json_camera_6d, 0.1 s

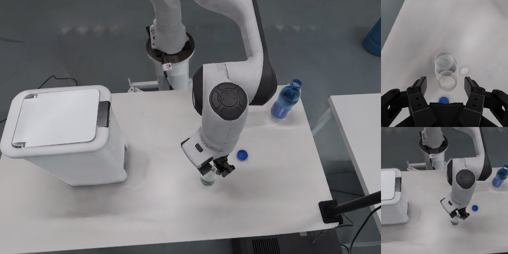R 64 103 731, -1 46 89, -58 -72 37, 60. Camera 881, 1 -47 -88
{"arm": {"position": [0.064, 0.103, 0.731], "rotation": [-0.814, 0.510, -0.277, -0.581, -0.724, 0.372], "gripper": 0.060}}

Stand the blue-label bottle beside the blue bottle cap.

{"arm": {"position": [0.074, 0.073, 0.699], "rotation": [-0.816, 0.505, -0.281, -0.578, -0.726, 0.373], "gripper": 0.060}}
